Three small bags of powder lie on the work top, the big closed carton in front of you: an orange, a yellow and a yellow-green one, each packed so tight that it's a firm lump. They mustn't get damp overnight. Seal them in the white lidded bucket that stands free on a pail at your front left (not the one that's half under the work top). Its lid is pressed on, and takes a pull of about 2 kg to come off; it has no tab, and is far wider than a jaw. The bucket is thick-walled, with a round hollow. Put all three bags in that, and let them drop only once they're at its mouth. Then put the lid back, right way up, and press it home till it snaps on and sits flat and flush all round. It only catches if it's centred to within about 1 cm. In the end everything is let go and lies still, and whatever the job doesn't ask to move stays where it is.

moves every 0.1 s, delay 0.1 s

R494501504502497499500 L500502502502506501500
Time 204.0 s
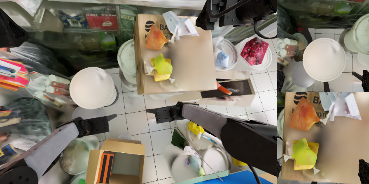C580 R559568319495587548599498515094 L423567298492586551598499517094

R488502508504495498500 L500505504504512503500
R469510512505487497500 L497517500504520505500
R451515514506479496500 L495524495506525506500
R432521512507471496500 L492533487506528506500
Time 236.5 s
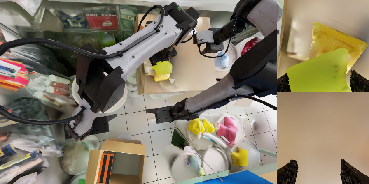C580 R595627334493599511498488599053 L534623314508599512591488539067

L499504500
L499505499
L499505499
L499504499
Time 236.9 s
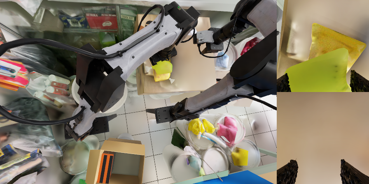C580 R595627334493599511498488599053 L534623315508599513591488539067

L499504499
L499505499
L499505498
L498506498
L499505498
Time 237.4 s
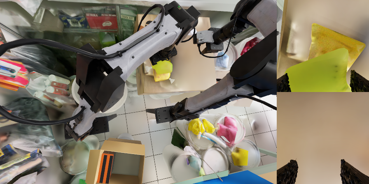C580 R595627334493599511498488599053 L534622315508599513591488539067

L499505499
L499505499
L500505499
L500505499
L500504500
L500502500
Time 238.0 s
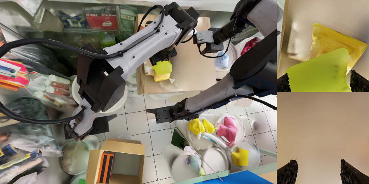C580 R595627334493599511498488599053 L534623314507599512591489539067

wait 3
L495499503503498500490
L490497507506496501490
L473496507510493504490
L460487509514490505490
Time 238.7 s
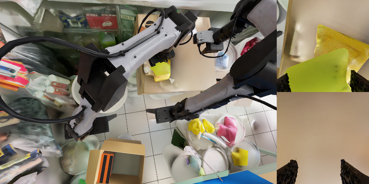C580 R595627334493599511498488599053 L531629314501599512591494541067

L441475508518487506490
L429464511522485506490
L419466511523483507490
L416473509523482509490
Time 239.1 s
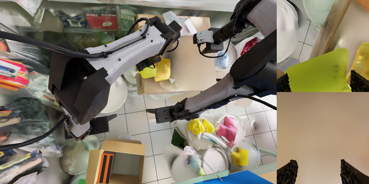C580 R595627334493599511498488599053 L509626311487597521586501551067

L417485507523483510490
L419492506523483511490
L421497507524483511490
L423499510525483511490
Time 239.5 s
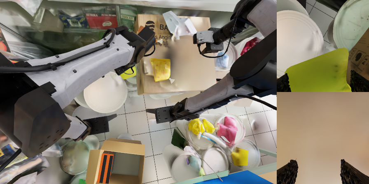C580 R595627334493599511498488599053 L482628308469590530576505565067

L425503512526483511490
L426506512527484512490
L427508513528484513490
L428508515528485513490
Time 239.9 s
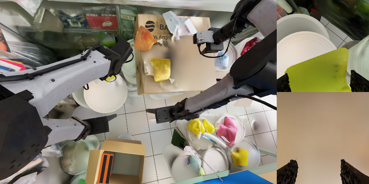C580 R595627334493599511498488599053 L457636306452580535563504578067

L428506518529485514490
L428503519530486515490
L427501518530486517490
L426502517530486518490
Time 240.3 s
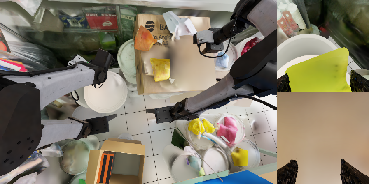C580 R595627334493599511498488599053 L434644306436567539549496587067

L429506511525486518490
L433507506523486518490
L443508502518488516490
L450509497515489515490
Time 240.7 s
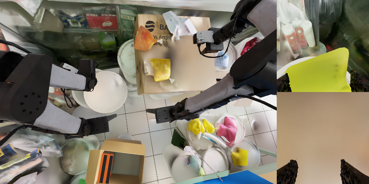C580 R595627334493599511498488599053 L412656303423554534536494593066

L461507493510491512490
L469506491507492510490
L479501490504494508490
L485500489502495506490
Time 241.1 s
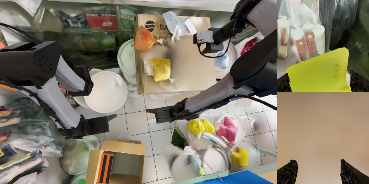C580 R595627334493599511498488599053 L403666298418550527530497595066

L489494493503496506490
L491489497504496505490
L492487498505497505490
L493487499505497505490
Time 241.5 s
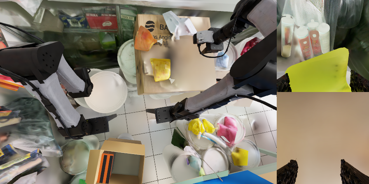C580 R595627334493599511498488599053 L402667297418550526530499596066

L493487499505497505490
L493487498504497505490
L494488498504497505490
L496491498503498503490
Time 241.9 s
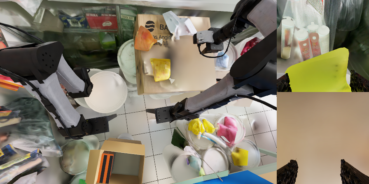C580 R595627334493599511498488599053 L401666297416548526528498596066

L497493500503499502490
L499496501
L499497501
hold
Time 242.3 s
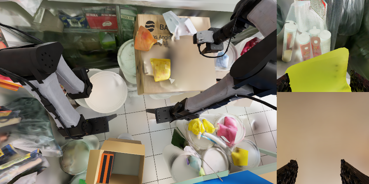C580 R595627334493599511498488599053 L400664296415545526527496596066

hold
hold
hold
R499500500 L500502505503500500490
R498501500501501499500 L500504508506500500490
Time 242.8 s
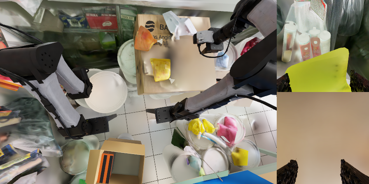C580 R595627334493599511498488599053 L400664296415545526527496596066

R494501497 L500516509506500500490
R492502495 L500530508505500500490
R488502493501502499500 L500543504502500500490
R484503492 L501546502501500500490
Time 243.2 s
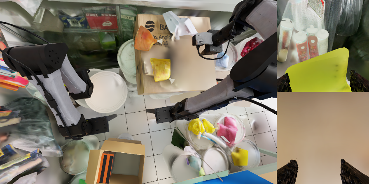C580 R593627331493599511499489599053 L400671298414544527527493596066

R482504490 L501543501500500500490
R482504491 L501539500499500500490
R483504491502502499500 L501530498
R484504491501502499500 L502523496498500499490
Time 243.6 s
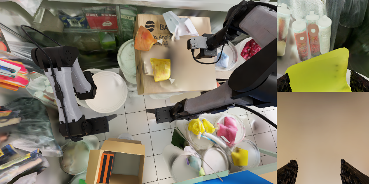C580 R586628326493599511499489599053 L400684298414545526527494596066

R484504490501502499500 L502514496499500499528
R483504491501502499500 L502510496498500499528
R483505490501502498500 L502510497498501499523
R483505490501502498500 L504512497497503498500
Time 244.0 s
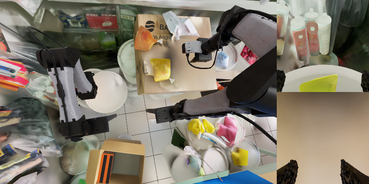C580 R580630322492599511499489599053 L400685298414543526526493596093

R484505490501503498500 L508510500495507494500
R485505490501503498500 L511507501493511490500
R486505490501503498500 L520497500489518482491
R486505490500503498500 L526484503488524475491
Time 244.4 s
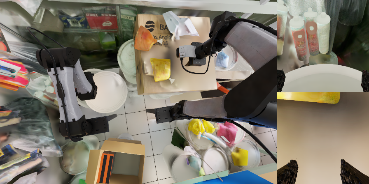C580 R573631317492599512500488599053 L401684297417548529531496595089

R486505490500503498500 L541469508490529467488
R485506489500502498500 L554466509491532461492
R487506489500502497500 L569469514495534459494
R489505490500501497500 L578477516497535459500
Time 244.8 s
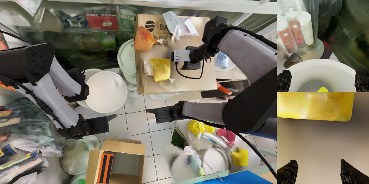C580 R566632311491599511499489599053 L411660305444564552552478583076

R493504494 L587487519498537460500
R496503497500500497500 L593491520499538461500
R500503500 L598489523500540461500
R502502501 L598480529503540461500
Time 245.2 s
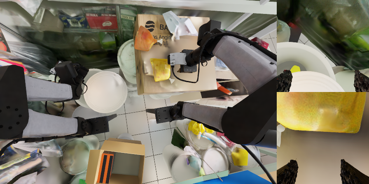C580 R564632310491599511498488599053 L428653312478571567566460564076

R503502501 L596470533506539461500
R503502501 L596464532507539461500
R503502502 L596462529507540461500
R503502502 L594460527507541462500
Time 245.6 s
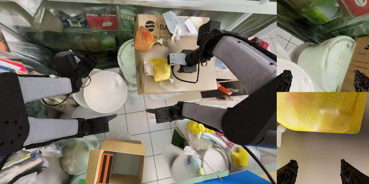C580 R564632310492599511498488599053 L451642325522563575566434536076

R503502501 L593465524506541463500
R502502501 L591468521505542463500
R501502500 L589472519506542464500
L585473519508542465500
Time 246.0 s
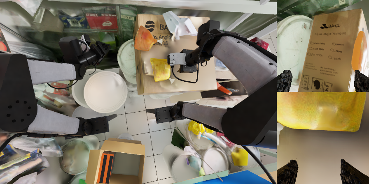C580 R565633310494599512499488599053 L476633338565542563549413507076

L576485515506537470500
L567494511504534474500
L550503504501525482500
L535509500499518488500
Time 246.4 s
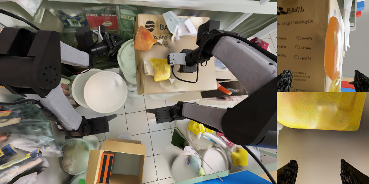C580 R565633310494599512499488599053 L491634346583526549532406494076

L523506493498513492500
L517502492498512494500
L515500490498511495500
L514501489498511495500
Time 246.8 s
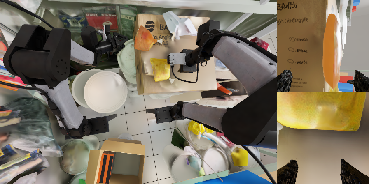C580 R565633310494599512499488599053 L493635347585523547530405493076

L514502488497511495500
L514502488497511495500
L513502489497510496500
L509502490498508497500
